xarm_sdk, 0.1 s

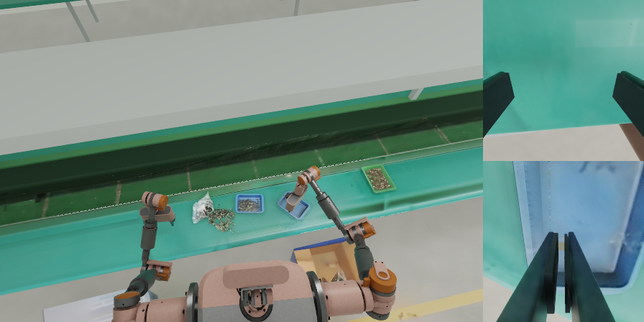R 495 -275 47, 0 0 -100, 72 -70 0, 4. L 446 409 87, -2 0 -100, -1 -100 0, 78. Camera -81 31 1386, 56 -3 -83, -9 -100 -2
right.set_servo_cartesian([495.4, -274.6, 47.0, -179.9, -0.3, 45.8])
right.set_gripper_position(44)
left.set_servo_cartesian([446.2, 409.3, 86.8, -179.9, 1.3, -0.6])
left.set_gripper_position(850)

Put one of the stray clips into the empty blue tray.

right.set_servo_cartesian([500.2, -286.2, 42.0, -179.7, -0.4, 45.3])
right.set_gripper_position(0)
left.set_servo_cartesian([446.3, 409.2, 87.0, -179.9, 1.3, -0.6])
